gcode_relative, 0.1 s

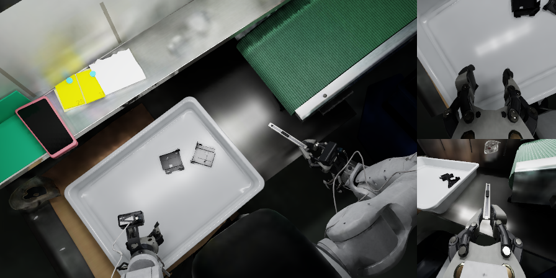R 235 -399 101, 92 33 -20, 33 -94 0, 16. L 313 163 108, 53 -22 -82, -39 -92 0, 58. Camera 204 3 1305, 19 -13 -97, -58 -81 0

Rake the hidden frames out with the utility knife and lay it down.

T1 G91 G1 X-7.4 Y-20.4 Z-12.5 A0.0 B-0.4 C-5.0 S0.0
T2 G91 G1 X-0.4 Y27.0 Z0.7 A1.6 B3.8 C5.3 S59.5
